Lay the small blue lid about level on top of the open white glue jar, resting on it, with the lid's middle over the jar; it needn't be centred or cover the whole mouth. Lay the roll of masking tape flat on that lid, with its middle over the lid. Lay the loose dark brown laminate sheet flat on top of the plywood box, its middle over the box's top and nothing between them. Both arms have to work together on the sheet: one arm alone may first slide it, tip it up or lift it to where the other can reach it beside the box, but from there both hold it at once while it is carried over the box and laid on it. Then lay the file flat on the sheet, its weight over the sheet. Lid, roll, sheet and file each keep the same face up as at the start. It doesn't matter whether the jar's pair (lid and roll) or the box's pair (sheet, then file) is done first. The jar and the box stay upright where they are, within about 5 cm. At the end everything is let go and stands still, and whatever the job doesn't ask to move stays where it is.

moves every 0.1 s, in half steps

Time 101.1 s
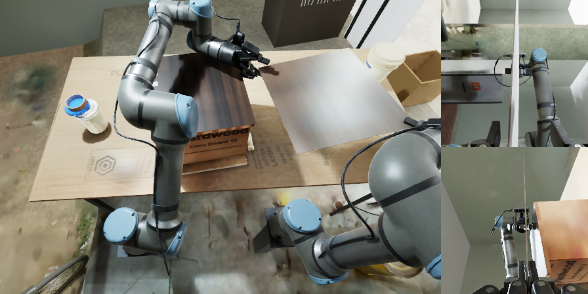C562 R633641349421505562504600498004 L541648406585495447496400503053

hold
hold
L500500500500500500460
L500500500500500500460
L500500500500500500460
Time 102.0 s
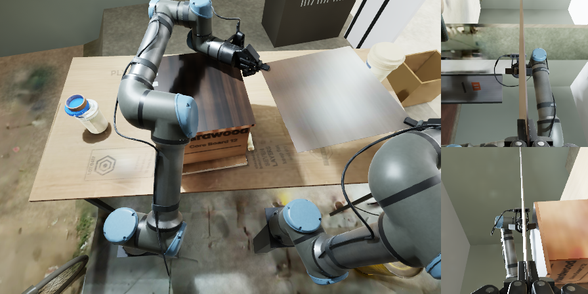C562 R633641349421505562504600498004 L541648406585495447496400503004

hold
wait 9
R493500505500498500497 L488498499500496500497
R487500512500496500497 L476496497
R480500516500494500497 L466494495502492500497
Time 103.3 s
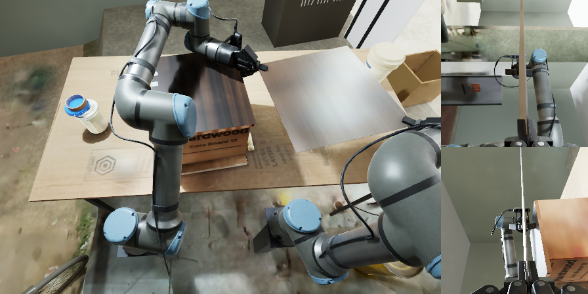C562 R631641350420505560504600498004 L538648406586495449496400503004

R482500517500494500497 L467494493502494500497
R480500516500494500497 L467494493500492500497
R482500517500492500497 L467494493500494500497
R480500516500492500497 L467494493500492500497
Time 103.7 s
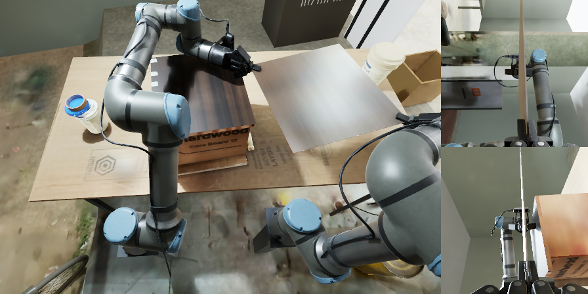C562 R628641353418505557504600498004 L532647405588495453496400503004

R485502515500494500497 L473494494502494500497
R483502515500494500497 L473494494500494500497
R482502517 L471496494500494500497
R480500518500494500497 L467498493500494500497
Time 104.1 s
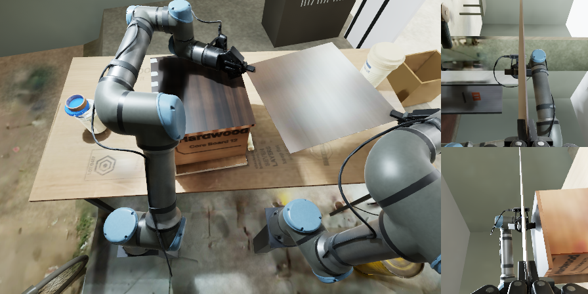C562 R624641355416504554504600498004 L527647404590495456496400503004

R480500518500494500497 L467498491502494500497
R480500518500492500497 L467496493502494500497
R480500518500492500497 L467496491500492500497
R480500518500494500497 L467498493500492500497
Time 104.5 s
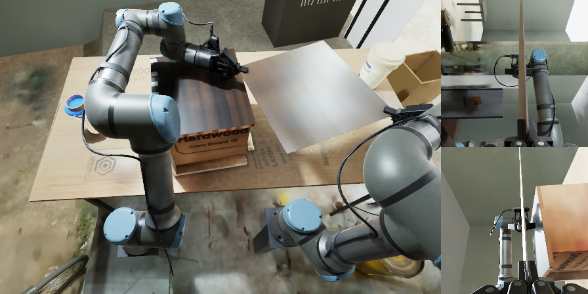C562 R621641358413504550504600498004 L521647403592496460496400502004

R485500513 L475498495500494500497
R483500513500496500497 L475498495500494500497
R483502515500494500497 L473498494500494500497
R477502520500492500497 L467498491500492498497
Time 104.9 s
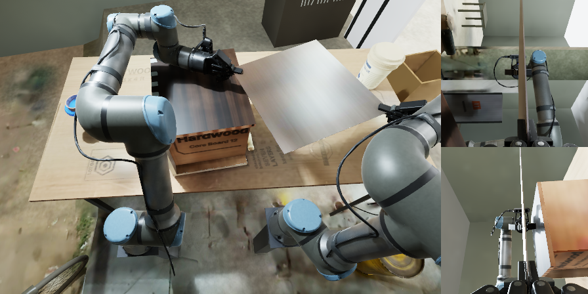C562 R617641361412504547504600498004 L516647402593495464496400503004

R477502520500492500497 L467498493502494498497
R477500520500492500497 L467498491500494500497
R478500518500492500497 L467498491500494500497
R478500518500494500497 L467498491500492500497
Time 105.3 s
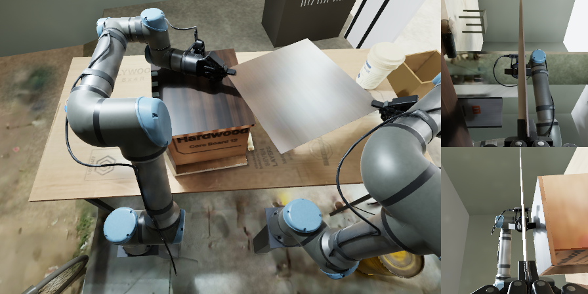C562 R613642364409504542504600498004 L511647401595495468496400502004

R485500513 L477498493
R483502513500496500497 L477498495502494500497
R483502515500494498497 L475498493500494500497
R475502519500492498497 L467498491500492500497
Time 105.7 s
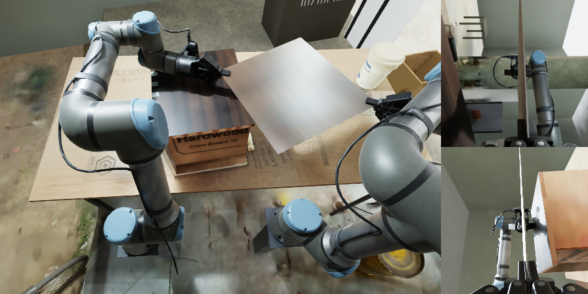C562 R610642367408505539504600498004 L506647400596495472495400502004

R477500520500492500497 L467498491500494500497
R475500521500494500497 L467498491500494500497
R475500519500494500497 L467498491500494500497
R477502522500494500497 L467498491500492500497
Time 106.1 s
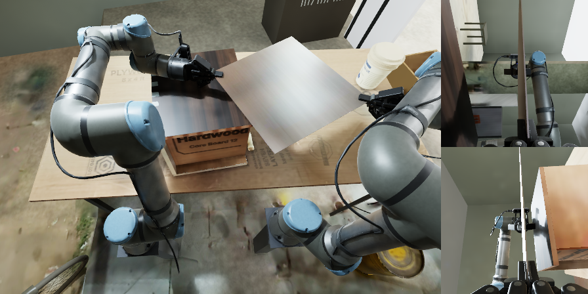C562 R605642370407505535505600499004 L500647398597495476495400502004

R475500519500492500497 L469498491502492500497
R475500521500492500497 L469500491500492500497
R475500521500492500497 L469500491500492500497
R475500521500492500497 L468498489500494500497
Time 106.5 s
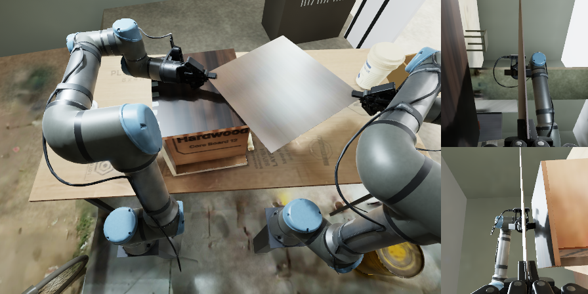C562 R601642374405505531505600499004 L494647397598495481495400502004

R475502521500492500497 L468498489502494500497
R475502521500492500497 L468498489500494500497
R477502520500494500497 L471500492500492500497
R477502520500494500497 L471498492500492500497
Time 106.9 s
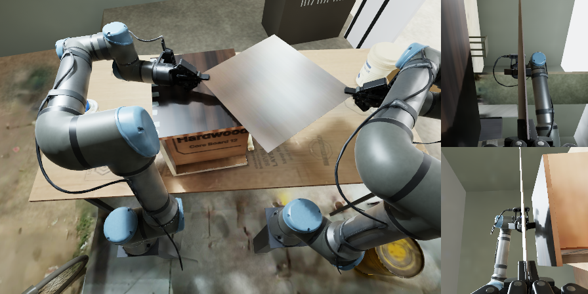C562 R596642377404505526505600499004 L489647395599495485495400501004

R477502522500494500497 L471498492500492500497
R475502521500492500497 L469498491500494500497
R475502523500492500497 L471500492500494500497
R475502521500492500497 L471500490500494500497
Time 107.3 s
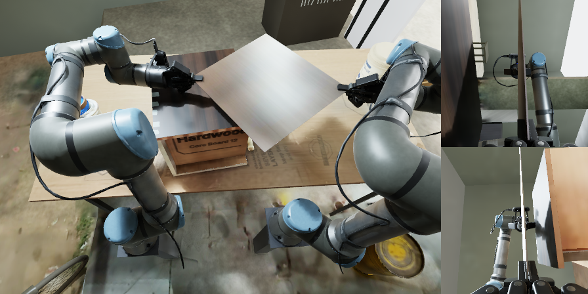C562 R591642381402505522505600499004 L483647394599495489495400501004

R475502523500494500497 L471500490500492500497
R475500521500494500497 L471498490500492500497
R475500521500494500497 L471498492500492500497
R475500521500492500497 L471498490500494500497
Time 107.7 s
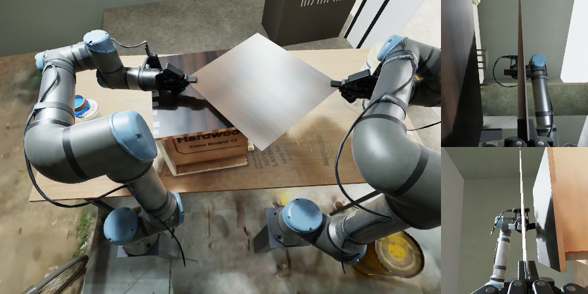C562 R587642384402505518505600500004 L478647392600495494495400501004

R475502521500492500497 L471500490500494500497
R475502523500492500497 L471500490500494500497
R473502521500494500497 L471500492500492500497
R473502521500494500497 L473500492502492500497
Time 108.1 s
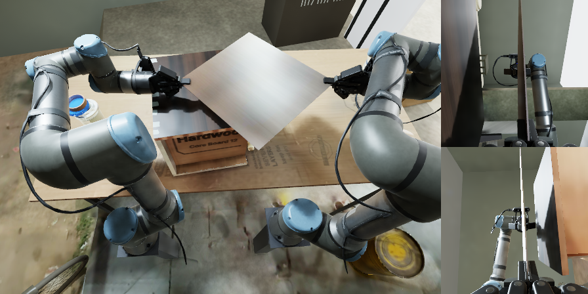C562 R582642387401505513505600500004 L473648391600494498494400501004

R475502521500494500497 L473500492502492500497
R482502517 L481498494
R482502517500494500497 L481498492500496500497
R480502516 L479500491500496500497
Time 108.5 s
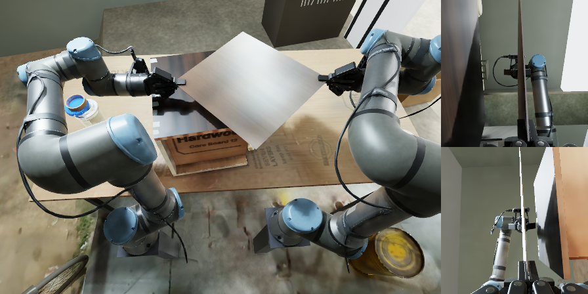C562 R578642390401505509505600500004 L469648390600494502494400500004

R473502521500492500497 L473500490500494500497
R473500521500494500497 L473500492500492502497
R473500521500492500497 L475498493500492502497
R473500521500494500497 L475500491500492500497
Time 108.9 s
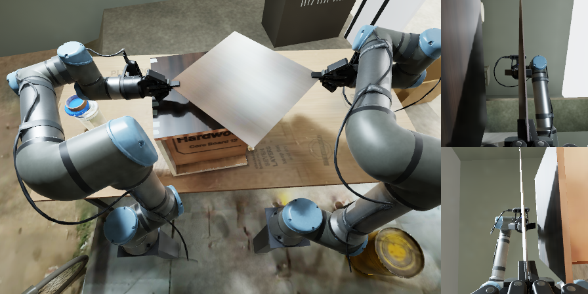C562 R573642393400505505505600500004 L464648389600495506495400500004

R475502521500494500497 L475500491500494500497
R480502516 L479500491
R480502516500494500497 L481498494500496500497
R478502518500494500497 L479500493500494500497
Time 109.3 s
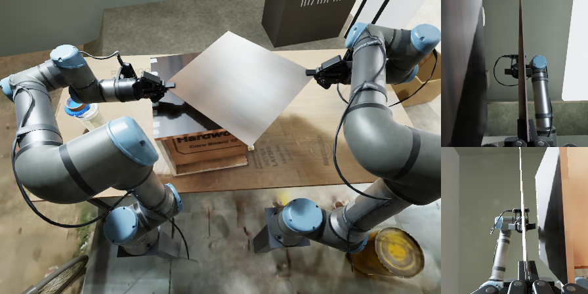C562 R569642396400505502505600500004 L461648387599495509495400500004

R473502521500492500497 L475500493500492500497
R473502521500494500497 L475500491500492500497
R473502523500494500497 L475500491500494500497
R473502521500494500497 L475498491500494500497
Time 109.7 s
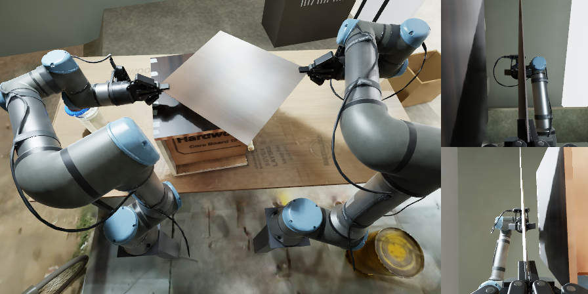C562 R564642399400505497505600501004 L456648386599495514495400500004

R473502521500494500497 L475498491500494500497
R478502518500494500497 L481500494
R478502518500494500497 L481500494500494500497
R478502518500494500497 L481500494500494500497
